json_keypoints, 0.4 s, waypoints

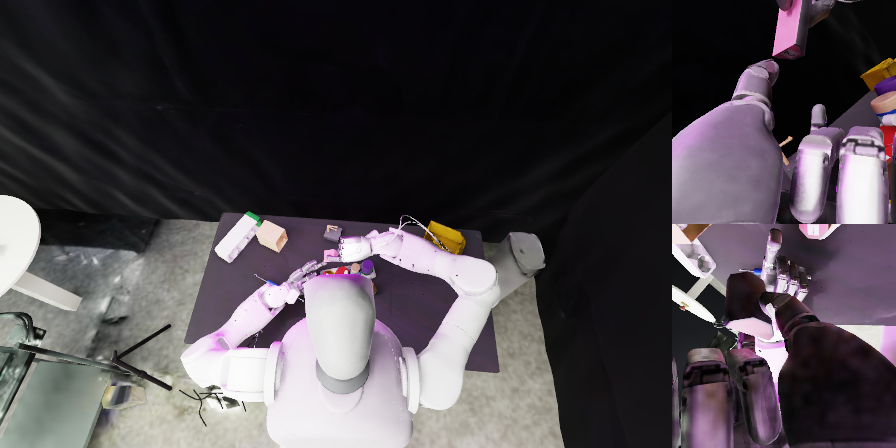R 423 40 216, 24 62 -74, 15 -78 -61, 19, tips -42 -81 196, -42 -109 197, -25 -78 97, -4 -80 91, 14 -84 82. L 422 94 143, 31 -74 59, 28 -52 -80, 56, tips -49 70 195, -48 138 196, -22 83 95, -3 85 90, 15 90 78. Camera -93 -1 1357, 50 3 -87, 4 -100 -1
{"right": {"points": [394.1, -34.9, 304.9, 419.9, 55.3, 227.6, 425.6, 24.8, 203.8], "thumb": [-42.1, -81.2, 196.5], "index": [-41.9, -109.5, 196.8], "middle": [-25.4, -78.4, 96.9], "ring": [-4.4, -80.0, 90.5], "little": [14.1, -84.4, 81.8]}, "left": {"points": [384.7, 183.1, 71.6, 433.0, 74.2, 112.3, 411.6, 114.1, 173.4], "thumb": [-48.7, 70.1, 195.5], "index": [-48.5, 138.2, 195.8], "middle": [-22.2, 83.3, 95.4], "ring": [-3.1, 84.9, 89.6], "little": [15.3, 90.0, 78.1]}}

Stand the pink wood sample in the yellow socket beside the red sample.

{"right": {"points": [394.1, -35.1, 304.9, 421.1, 48.1, 222.0, 424.2, 31.9, 209.3], "index": [-41.9, -109.4, 196.8], "ring": [-4.4, -79.9, 90.6], "little": [14.0, -84.6, 81.7]}, "left": {"points": [377.8, 135.5, 78.4, 432.1, 44.4, 147.3, 419.6, 107.3, 194.4], "thumb": [-48.6, 70.6, 195.5], "index": [-48.2, 137.5, 195.8]}}
